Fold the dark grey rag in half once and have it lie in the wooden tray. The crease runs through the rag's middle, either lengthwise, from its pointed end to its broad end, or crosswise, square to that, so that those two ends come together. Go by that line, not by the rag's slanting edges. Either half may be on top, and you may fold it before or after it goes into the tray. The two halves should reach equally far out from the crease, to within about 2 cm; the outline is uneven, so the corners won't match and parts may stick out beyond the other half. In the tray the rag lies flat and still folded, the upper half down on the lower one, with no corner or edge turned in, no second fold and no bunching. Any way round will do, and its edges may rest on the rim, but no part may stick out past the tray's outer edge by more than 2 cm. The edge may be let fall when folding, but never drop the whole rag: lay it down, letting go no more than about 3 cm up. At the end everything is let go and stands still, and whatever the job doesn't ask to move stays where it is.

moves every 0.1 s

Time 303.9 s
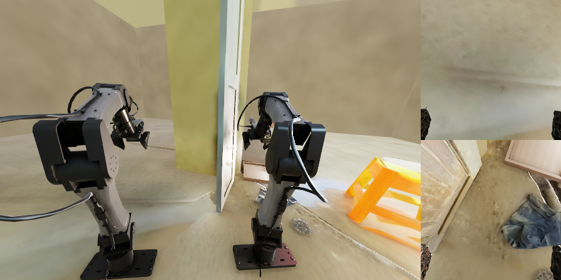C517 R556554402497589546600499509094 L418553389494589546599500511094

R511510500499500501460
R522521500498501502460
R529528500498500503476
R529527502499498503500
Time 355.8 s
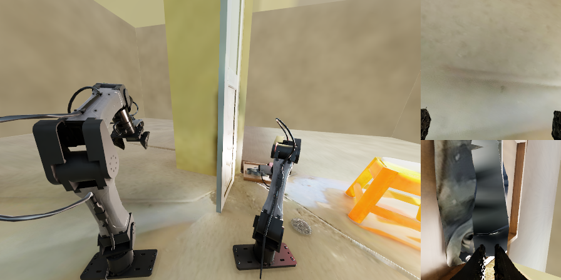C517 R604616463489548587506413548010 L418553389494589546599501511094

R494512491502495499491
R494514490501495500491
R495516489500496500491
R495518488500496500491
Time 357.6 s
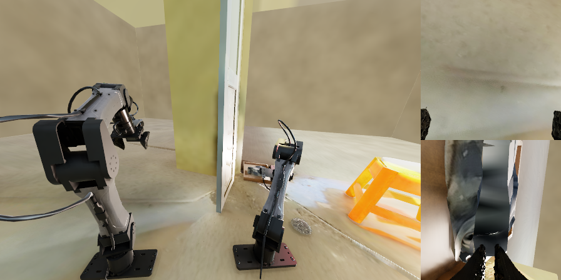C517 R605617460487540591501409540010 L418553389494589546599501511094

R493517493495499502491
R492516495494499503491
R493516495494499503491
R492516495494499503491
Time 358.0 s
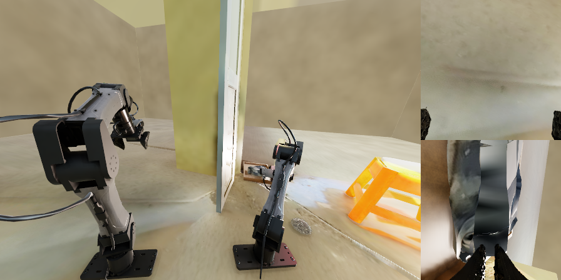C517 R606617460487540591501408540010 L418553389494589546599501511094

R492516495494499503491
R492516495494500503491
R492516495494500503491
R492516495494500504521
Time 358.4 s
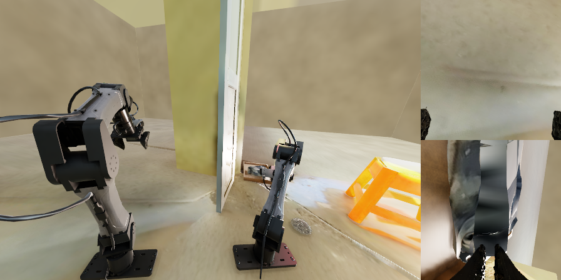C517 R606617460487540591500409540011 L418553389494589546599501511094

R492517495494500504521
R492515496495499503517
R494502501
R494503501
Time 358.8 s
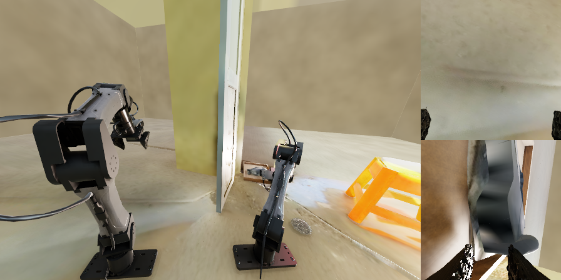C517 R605620458487543589502410544029 L418553389494589546599501511094

R494503500
R494503500498499502500
R494504500498499502500
R496502491498499502500
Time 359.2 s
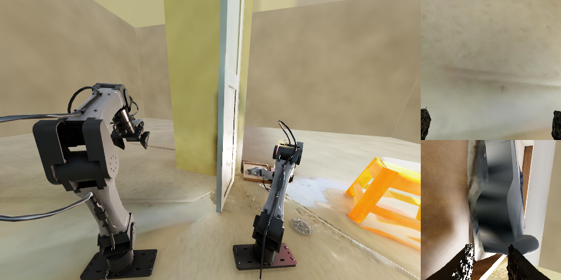C517 R605620458487543589502410544029 L418553389494589546599501511094

R497500482498499502500
R497496471496500502500
R497492464495501503500
R489480467489502504500
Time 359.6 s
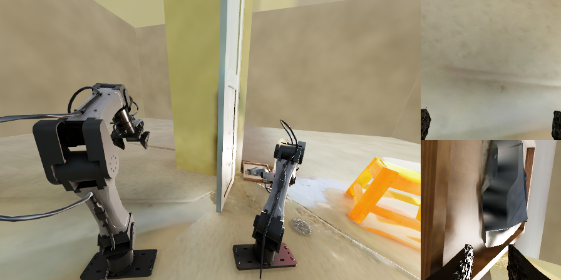C517 R605620451487544589502411545029 L418553389494589546599501511094

R480468476484503504500
R470455485480504505500
R464444490479504504500
R460435496480503504500
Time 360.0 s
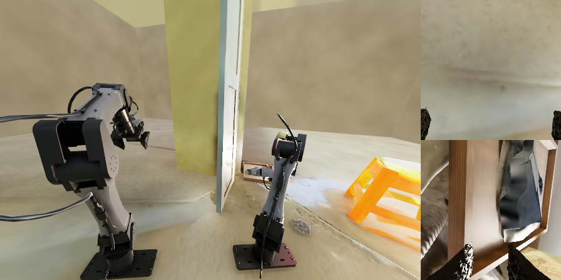C517 R601617444489561578510422562029 L418553389494589546599501511094

R462428499481504504500
R463428495480506506500
R462430491479508508500
R470446489486507507500
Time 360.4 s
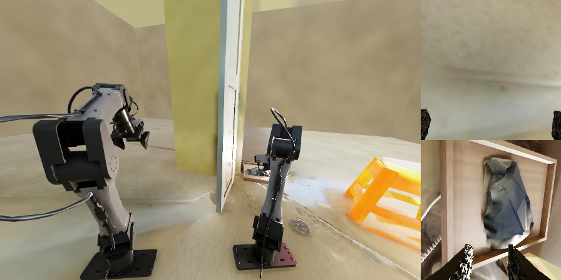C517 R591600445488578562515440579029 L418553389494589546599501511094

R478460488492505505500
R486473489497503503500
R490471496
R492465504506501499500
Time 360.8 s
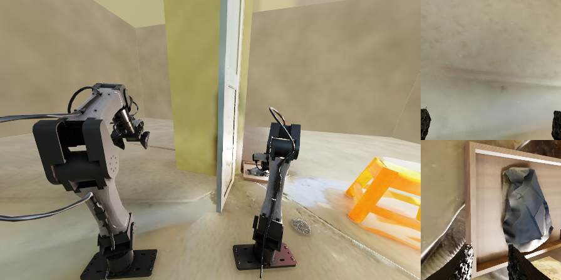C517 R587601441486584552520451585029 L418553389494589546599501511094

R493463508508501499500
R494462509509500499500
R494462509510500499500
R493462510510500498500
R493462510510500498500
R493462510510499498500
R494462510510499498500
R494462510510499498500
R493462510510499498500
R493462510510499498500
R493462510510499498500
R493462510510499498500
R493462510510499498500
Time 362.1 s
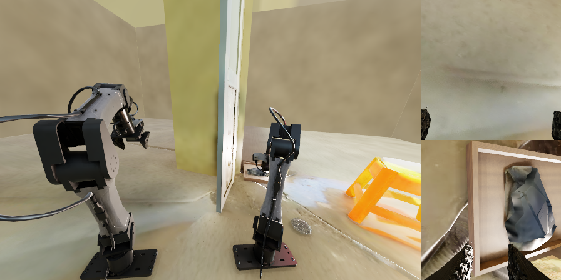C517 R587600440487584552521451585029 L418553389494589546599501511094

R495463509510500499500
R496468509509500499500
R495480507506499500500
R495492505503499501500
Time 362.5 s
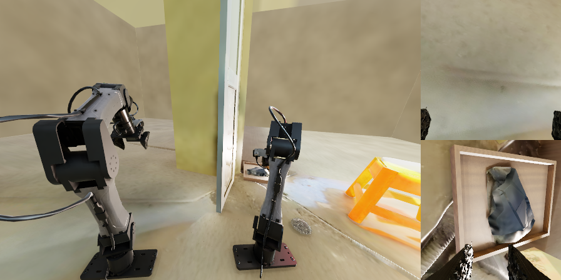C517 R588593441490581557520445581029 L418553389494589546599501511094

R495495504
R495495504
R495495504
R495495504
R495495504
R496495504
R497495504
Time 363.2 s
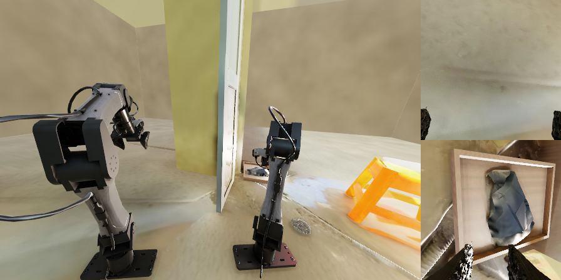C517 R587593442489581557520445581029 L418553389494589546599501511094

R499496503
R499497502
R500498502
R500498502
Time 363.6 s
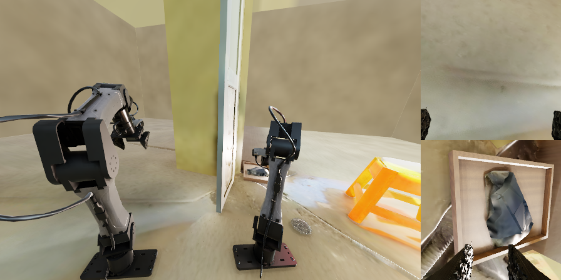C517 R586592442488581558520445581029 L418553389494589546599501511094

R500498502
R500498502
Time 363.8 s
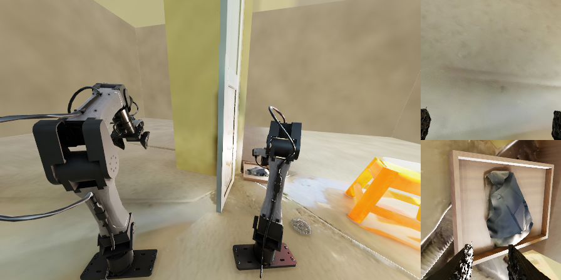C517 R586592442488581558520445581029 L418553389494589546599501511094

done
